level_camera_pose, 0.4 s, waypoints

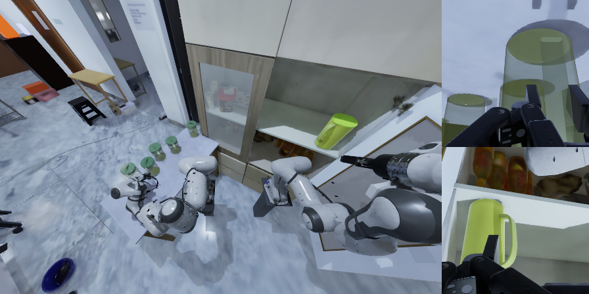R 521 443 280, 18 76 62, -96 0 28, 89. L -627 996 513, -2 70 71, -100 0 -3, 31. Camera 1104, -1 78 63, 100 1 0
R630611320518576562404500528089 L343749378498570571400500497031

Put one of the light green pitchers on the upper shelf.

L343749378498569572400500497000
